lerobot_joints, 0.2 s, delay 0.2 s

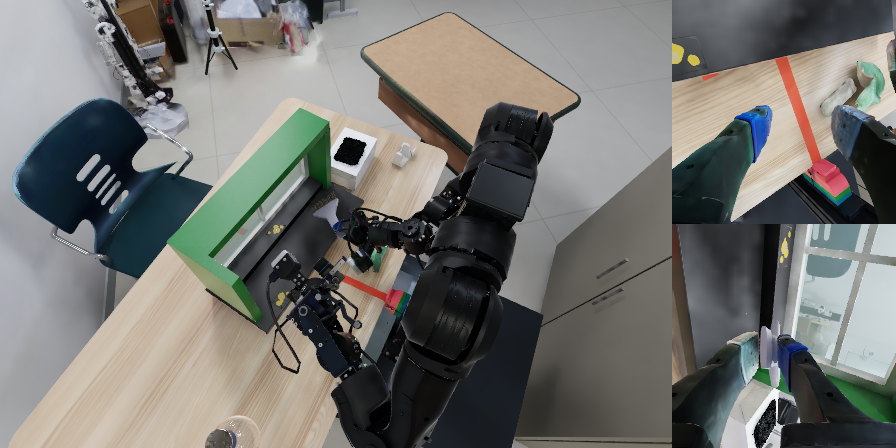R joints -3 28 -63 104 -59 2 -58, 253 -54 140, 89 6 -45, 45 6 89, 10. L joints -1 -40 25 111 -63 7 55, 238 74 150, 31 -56 -77, -35 -82 46, 40. Camera 66 328 902, 22 -45 -87, -90 -44 0
{"right_j1.pos": -3.1, "right_j2.pos": 28.4, "right_j3.pos": -62.6, "right_j4.pos": 103.7, "right_j5.pos": -59.5, "right_j6.pos": 2.4, "right_j7.pos": -58.3, "right_grip.pos": 11, "left_j1.pos": -0.6, "left_j2.pos": -40.4, "left_j3.pos": 24.8, "left_j4.pos": 110.9, "left_j5.pos": -63.4, "left_j6.pos": 7.2, "left_j7.pos": 55.3, "left_grip.pos": 44}

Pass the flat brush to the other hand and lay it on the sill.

{"right_j1.pos": 0.4, "right_j2.pos": 31.4, "right_j3.pos": -69.3, "right_j4.pos": 100.9, "right_j5.pos": -67.5, "right_j6.pos": 10.2, "right_j7.pos": -55.2, "right_grip.pos": 0, "left_j1.pos": -15.3, "left_j2.pos": -27.3, "left_j3.pos": 34.9, "left_j4.pos": 104.9, "left_j5.pos": -58.3, "left_j6.pos": 16.1, "left_j7.pos": 64.3, "left_grip.pos": 44}
